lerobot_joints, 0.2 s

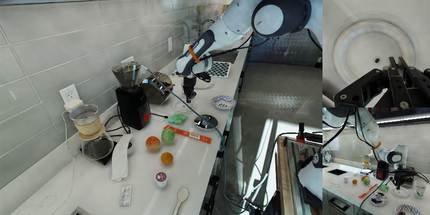R joints -13 39 -15 -100 16 138 -85, 603 -302 59, 3 0 -100, -73 68 -2, 10. Camera 303 535 593, 43 -72 -54, -88 -47 -7
{"j1.pos": -13.0, "j2.pos": 38.6, "j3.pos": -15.2, "j4.pos": -99.7, "j5.pos": 16.2, "j6.pos": 138.2, "j7.pos": -84.7, "grip.pos": 11}

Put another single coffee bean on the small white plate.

{"j1.pos": -12.0, "j2.pos": 42.1, "j3.pos": -15.7, "j4.pos": -95.3, "j5.pos": 15.4, "j6.pos": 135.4, "j7.pos": -80.7, "grip.pos": 0}
